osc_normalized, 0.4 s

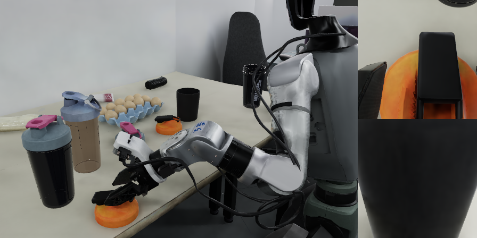R 227 -392 49, 91 -42 -4, -42 -91 -2, 82. L 208 424 57, 63 54 -56, 66 -75 0, 60. Camera -230 706 411, 63 -68 -37, -73 -68 0

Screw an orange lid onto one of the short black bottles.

[0.122, -0.058, -0.011, 0.007, 0.004, 0.002, -1.00, 0.058, 0.052, -0.058, 0.004, 0.008, 0.007, -0.24]
